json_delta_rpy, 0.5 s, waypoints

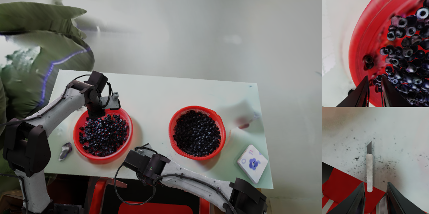R 182 20 57, 15 8 -99, 51 -86 1, 32. L 424 279 56, 14 7 -99, -93 -34 -16, 20. Camera 58 -12 909, 43 2 -90, 7 -100 1

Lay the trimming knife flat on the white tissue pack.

{"right": {"position": {"x": -0.4, "y": 12.8, "z": -43.4}, "rotation": {"roll": -0.6, "pitch": 0.3, "yaw": -1.6}, "grip": 0.32}, "left": {"position": {"x": 7.7, "y": 8.2, "z": -31.8}, "rotation": {"roll": -0.1, "pitch": 0.0, "yaw": 0.0}, "grip": 0.19}}
